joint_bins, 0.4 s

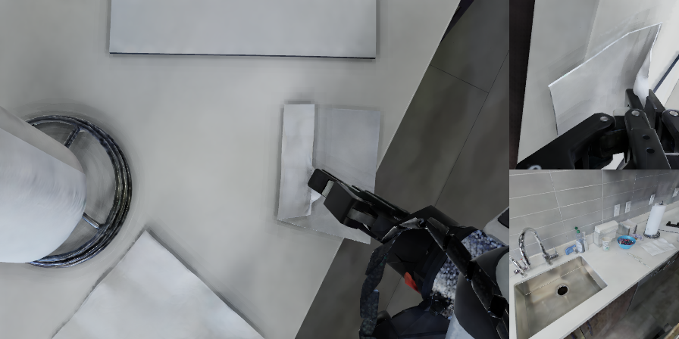R joints -63 65 -1 -70 90 135 -55, 693 469 27, 14 84 -53, -26 54 80, 8. Camera 575 483 743, 13 8 -99, 49 -87 0

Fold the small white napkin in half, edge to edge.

128 128 128 127 129 128 127 0
